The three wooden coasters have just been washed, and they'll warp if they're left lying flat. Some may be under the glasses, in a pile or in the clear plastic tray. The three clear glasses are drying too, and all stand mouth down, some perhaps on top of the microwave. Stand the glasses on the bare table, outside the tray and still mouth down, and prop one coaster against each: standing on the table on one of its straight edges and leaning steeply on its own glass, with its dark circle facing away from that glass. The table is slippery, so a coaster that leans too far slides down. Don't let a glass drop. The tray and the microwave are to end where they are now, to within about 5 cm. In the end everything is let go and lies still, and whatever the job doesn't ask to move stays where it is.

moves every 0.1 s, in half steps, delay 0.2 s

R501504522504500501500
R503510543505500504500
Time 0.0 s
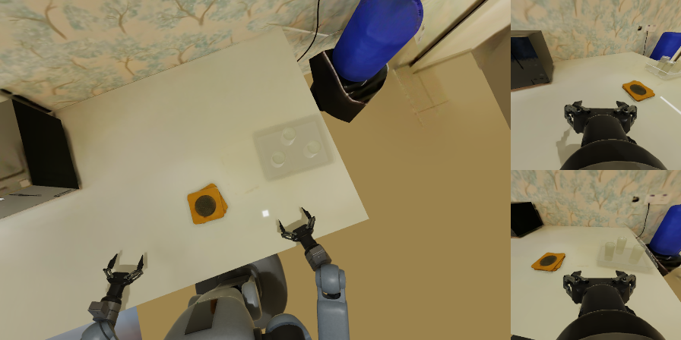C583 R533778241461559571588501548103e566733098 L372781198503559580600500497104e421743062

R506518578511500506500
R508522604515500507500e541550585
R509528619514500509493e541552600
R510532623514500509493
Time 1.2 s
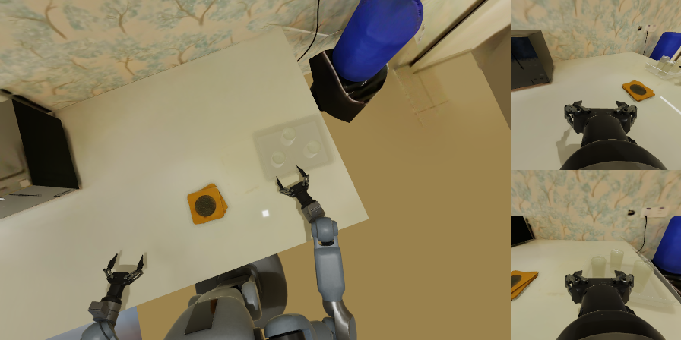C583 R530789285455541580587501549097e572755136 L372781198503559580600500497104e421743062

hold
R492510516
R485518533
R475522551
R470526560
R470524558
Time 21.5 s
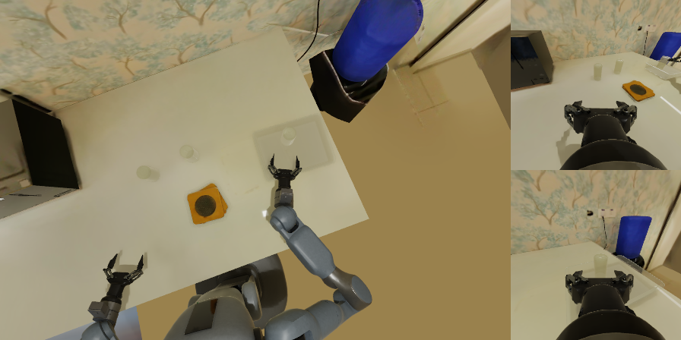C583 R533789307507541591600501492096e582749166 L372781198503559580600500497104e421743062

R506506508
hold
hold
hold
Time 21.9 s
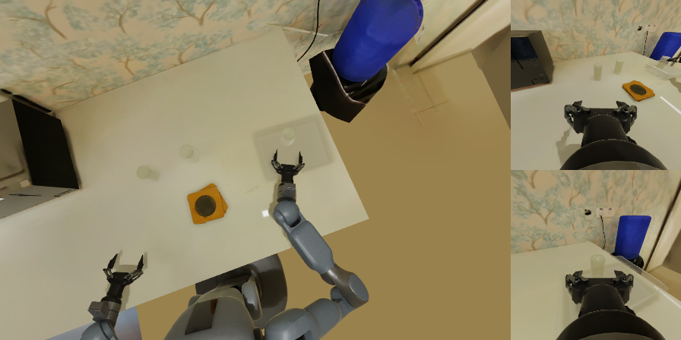C583 R534790309508541591600501491096e580750168 L372781198503559580600500497104e421743062

hold
R502506520
R504514539
R508524559
R508530570
R511528567
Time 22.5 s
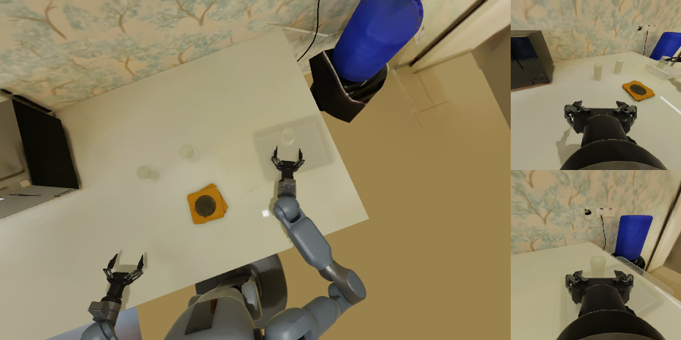C583 R534792316507541591600501492096e578752172 L372781198503559580600500497104e421743062

R512524559
R509518543
R507514530e477510518
R502510513500500500460e485510506
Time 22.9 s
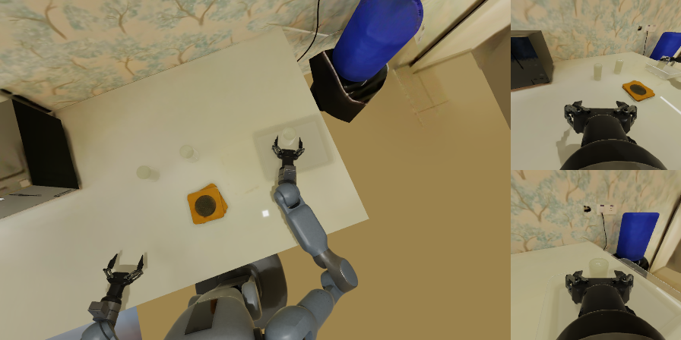C583 R536797328507541591600501492096e573754180 L372781198503559580600500497104e421743062

R503506503498502499460
R502500501500500500460
R500498500500500500460
R502498501500500500460
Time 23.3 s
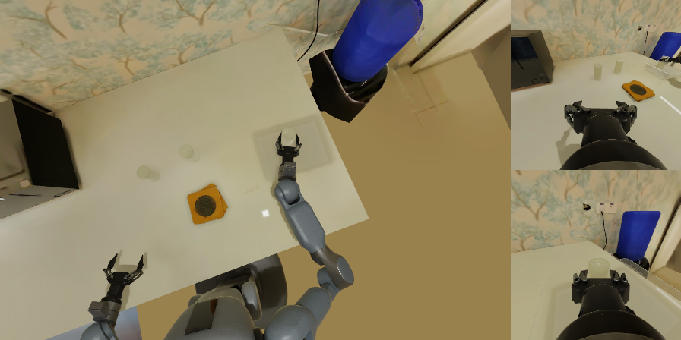C583 R536798330507541591600501492061e571755181 L372781198503559580600500497104e421743062

R502498501500500500460
R502498501500500500460
R502488501
R502476501
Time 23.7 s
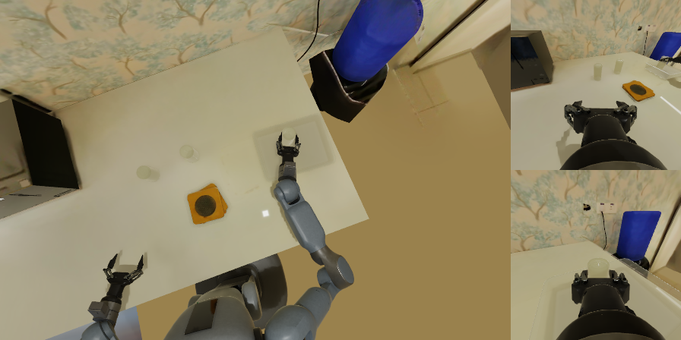C583 R536798330508542591600500492061e571755182 L372781198503559580600500497104e421743062

R499468502
R499466502
R499478502
R499488502
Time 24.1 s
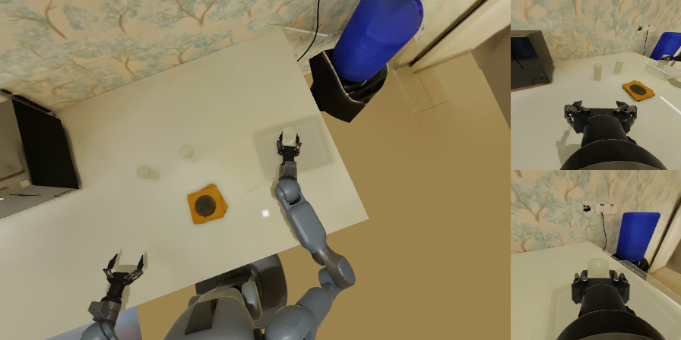C583 R536793330508542591600500492061e572754182 L372781198503559580600500497104e421743062

hold
hold
R488480498
R478462497
R446436493
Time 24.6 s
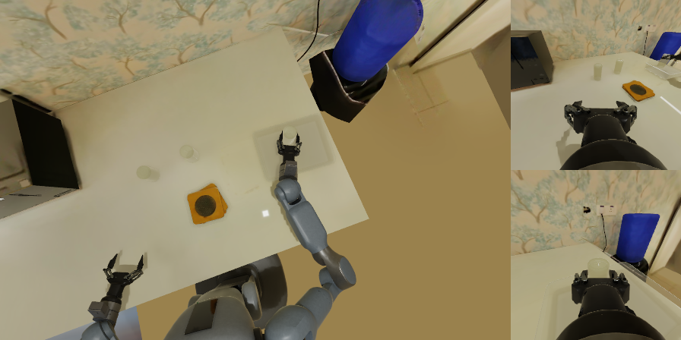C583 R536792329508542590600500491061e571754182 L372781198503559580600500497104e421743062

R422420489
R390422482503496503490
R380434479504494501490
R371456476502494501490
